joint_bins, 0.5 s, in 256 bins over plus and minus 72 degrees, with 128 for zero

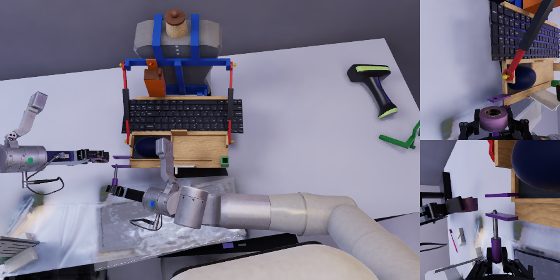R joints 32 8 -74 -96 112 -10 -37, 351 236 99, 45 75 -49, -9 -50 -86, 14. L joints -82 70 97 -83 -111 61 -19, 433 257 140, 14 -66 -74, -18 -75 64, 40. Camera 124 29 848, 38 -9 -92, -22 -98 0

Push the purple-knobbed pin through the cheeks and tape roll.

127 128 127 127 127 127 128 0 129 128 128 130 130 128 123 0
